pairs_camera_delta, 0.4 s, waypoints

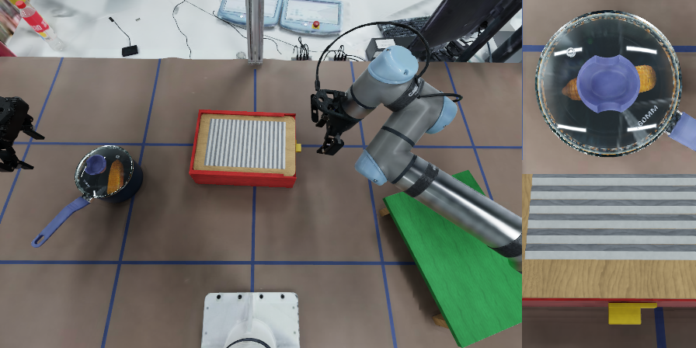R 176 -106 746, -27 33 90, 4 -93 36, 87. L -558 -53 602, -1 36 93, 0 93 -36, 76. Camera 788, 1 -36 -93

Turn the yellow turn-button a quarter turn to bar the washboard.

R: position x=-15 y=+3 z=+10 rotation rx=-0.4 ry=-0.4 rz=+0.2 grip=-39 | L: position x=+0 y=+0 z=+0 grip=+1
